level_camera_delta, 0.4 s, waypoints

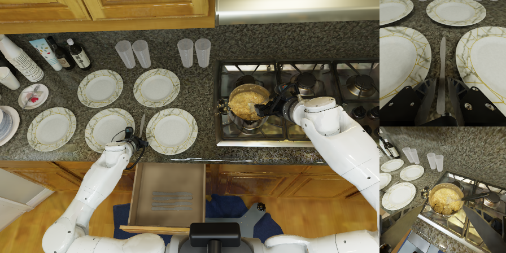R 223 835 528, -27 70 65, 92 0 39, 84. L -340 1133 534, 3 79 62, 100 0 -5, 24. Camera 1144, -7 88 46, 100 8 0

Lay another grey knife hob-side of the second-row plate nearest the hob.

R500500500 L509459491500507500517
